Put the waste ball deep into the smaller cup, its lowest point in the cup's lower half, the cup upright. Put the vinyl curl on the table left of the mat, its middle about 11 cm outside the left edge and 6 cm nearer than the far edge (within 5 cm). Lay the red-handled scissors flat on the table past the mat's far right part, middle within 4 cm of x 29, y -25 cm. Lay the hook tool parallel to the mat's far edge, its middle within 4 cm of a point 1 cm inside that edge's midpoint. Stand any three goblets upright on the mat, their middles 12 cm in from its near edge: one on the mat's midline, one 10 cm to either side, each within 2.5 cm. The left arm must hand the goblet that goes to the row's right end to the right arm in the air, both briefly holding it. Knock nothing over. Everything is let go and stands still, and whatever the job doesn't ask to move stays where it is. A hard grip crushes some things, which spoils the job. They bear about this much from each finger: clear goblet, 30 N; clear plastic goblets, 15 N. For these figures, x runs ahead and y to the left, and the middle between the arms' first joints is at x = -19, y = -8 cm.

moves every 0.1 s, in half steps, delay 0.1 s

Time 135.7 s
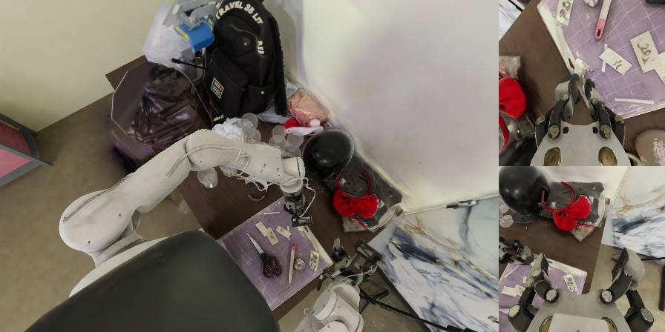C571 R585711252552557564578499437121e508707156 L549744278523579443403521490009e465652315

L497472505
L495486504
L498494501
hold
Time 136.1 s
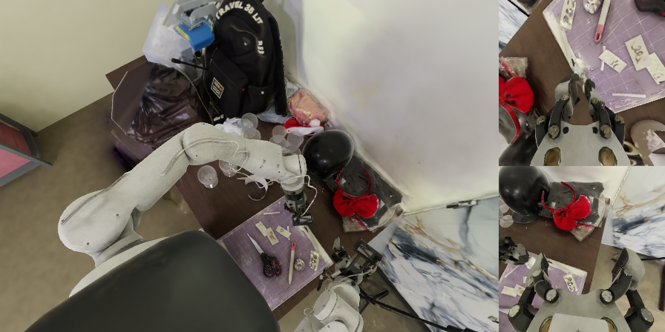C571 R585711252552557564578499437121e508707156 L548740279523579443403521490009e464647317

hold
L495488529508502501500
L491476556516504500500
L486464588523504500500
L480460603527506499500
